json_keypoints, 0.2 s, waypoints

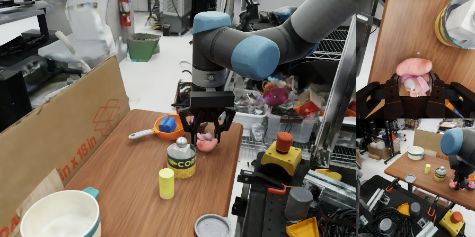R 472 -171 29, 0 0 -100, 92 40 0, 42. Camera 305 454 461, 31 -81 -50, -93 -36 0
{"arm": {"points": [472.4, -170.9, 148.6, 443.5, -183.2, 28.6, 500.9, -158.5, 28.5]}}

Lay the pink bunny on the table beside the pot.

{"arm": {"points": [473.1, -171.5, 171.3, 462.4, -176.0, 51.3, 483.6, -166.9, 51.3]}}
